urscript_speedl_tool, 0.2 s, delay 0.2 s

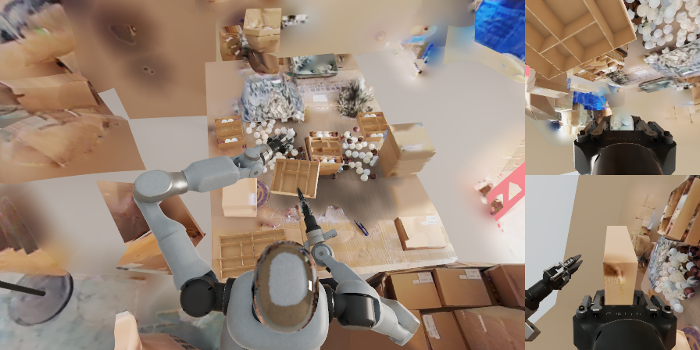R 173 1151 591, -27 -12 96, 25 95 19, 45. L 120 999 781, 56 40 73, -80 1 61, 33. Camera 1422, 0 86 51, 100 0 0

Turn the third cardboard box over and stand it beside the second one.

speedl(in_tool([0.000, 0.000, 0.000, 0.00, 0.00, 0.00]), a=5) # right
rq_move(255) # right
speedl(in_tool([0.168, -0.093, -0.037, -0.30, 0.53, -0.56]), a=5) # left
rq_move(171) # left
